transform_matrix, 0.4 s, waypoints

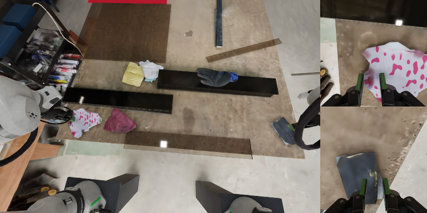R 374 -571 42, 0 -1 -100, 36 -93 1, 31. L 333 487 34, 0 0 -100, 11 -99 0, 31. Camera 188 0 675, 35 7 -93, 8 -100 -4
right matrix: 0.932 0.361 0.000 0.374 0.361 -0.932 -0.006 -0.571 -0.003 0.005 -1.000 0.042; gripper: 0.031
left matrix: 0.994 0.109 0.002 0.333 0.109 -0.994 -0.001 0.487 0.002 0.001 -1.000 0.034; gripper: 0.031

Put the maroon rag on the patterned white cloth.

right matrix: 0.932 0.361 -0.003 0.380 0.361 -0.932 -0.003 -0.564 -0.003 0.002 -1.000 0.103; gripper: 0.030
left matrix: 1.000 0.016 -0.003 0.335 0.016 -1.000 -0.006 0.446 -0.003 0.006 -1.000 0.065; gripper: 0.030
